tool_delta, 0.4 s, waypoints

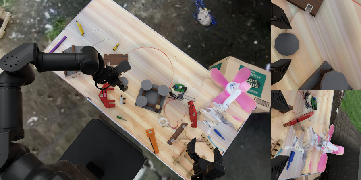R 350 853 -110, 32 61 72, 91 2 -42, 108. L -79 962 227, 22 97 11, 45 0 -89, 78. Camera 985, 0 98 18, 100 0 0

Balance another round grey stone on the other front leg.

L500500513501499500500
